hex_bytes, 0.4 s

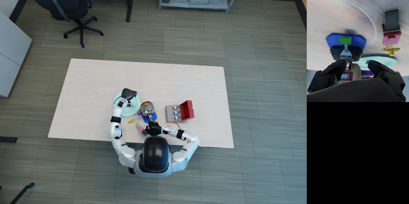R -11 1038 167, -35 68 64, -87 2 -49, 39, tips -10 58 131, -12 104 130, -47 41 57. L -147 957 350, 4 100 9, 60 -9 80, 44, tips 5 57 124, 5 110 131, 45 46 56. Camera 1132, 1 95 32, 100 -1 0

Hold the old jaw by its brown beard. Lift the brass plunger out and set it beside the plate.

78174B82586C78786082A8008008008008008008008008006448AB8108777C4A1E744800800800800800800800800800
